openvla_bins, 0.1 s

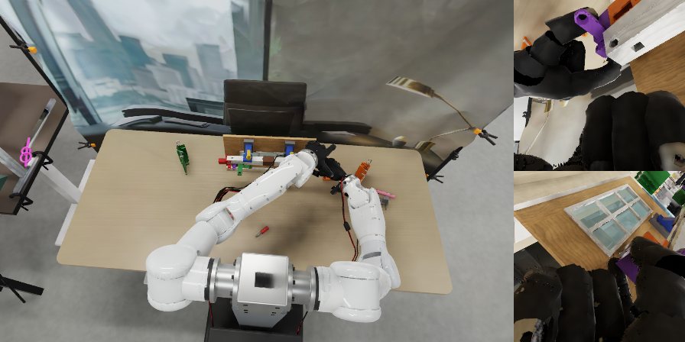R 222 -17 1277, -98 7 17, -4 83 -56, 18, tips -18 -138 201, -15 -160 195, -21 -125 110, -6 -125 109, 8 -117 98. L 259 -37 1215, 43 48 76, 23 -87 43, 93, tips -69 79 201, -51 215 202, -19 123 108, -9 124 93, 8 116 92. Camera 1262, 2 -50 -86

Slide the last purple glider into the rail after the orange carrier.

127 128 128 128 128 128 0 128 128 128 128 128 128 128 128 128 128 128 128 128 128 128 128 128 128 128 128 128 254 128 128 128 128 128 128 128 128 128 128 128 128 128 128 128
